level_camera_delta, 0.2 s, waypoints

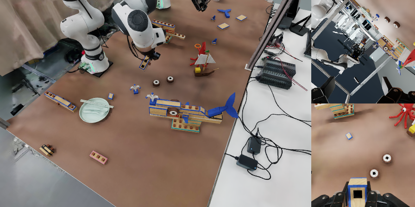R -41 606 730, 6 85 52, 87 20 -44, 32. L 287 606 1287, -48 0 -88, 62 71 -34, 86. Camera 901, -1 82 57, 100 1 0

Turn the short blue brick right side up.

R506501494499501500468 L500500500500500500501
